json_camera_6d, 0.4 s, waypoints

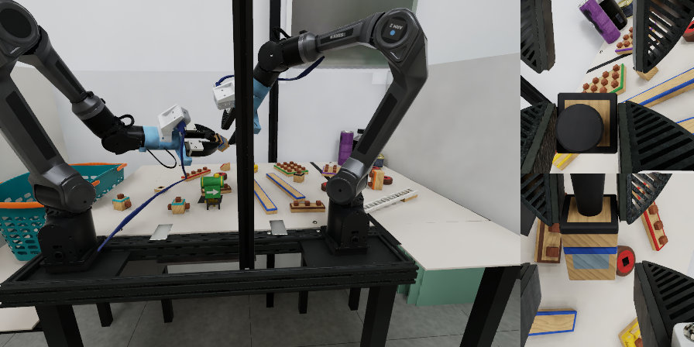R -88 -114 725, -50 61 61, -38 -79 48, 50. L -135 -95 722, 82 -5 57, 37 80 -47, 31. Camera 318, 0 -95 -31
{"right": {"position": [-0.088, -0.114, 0.725], "rotation": [-0.774, -0.006, -0.633, -0.382, -0.792, 0.476], "gripper": 0.050}, "left": {"position": [-0.135, -0.095, 0.722], "rotation": [0.428, -0.601, -0.675, 0.373, 0.797, -0.475], "gripper": 0.031}}

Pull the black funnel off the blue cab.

{"right": {"position": [-0.105, -0.095, 0.744], "rotation": [-0.775, -0.011, -0.631, -0.375, -0.796, 0.475], "gripper": 0.049}, "left": {"position": [-0.135, -0.095, 0.722], "rotation": [0.428, -0.601, -0.675, 0.373, 0.798, -0.474], "gripper": 0.000}}
